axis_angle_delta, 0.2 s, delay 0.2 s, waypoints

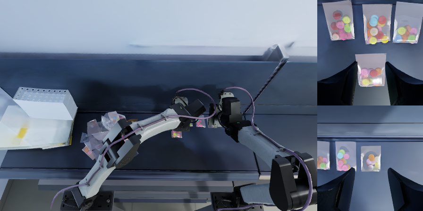R 361 -259 85, 73 -1 -69, 0 -100 1, 57. L 325 -67 54, 49 2 -87, 1 -100 -2, 48. Camera -83 35 898, 53 -1 -85, 1 -100 2

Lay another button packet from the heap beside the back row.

right position: -0.1 0.0 -0.1; rotation: 0.14 0.99 -0.10 0.3; gripper: 5.6
left position: -0.8 -0.4 -3.0; rotation: -0.24 0.97 0.05 2.2; gripper: 4.5
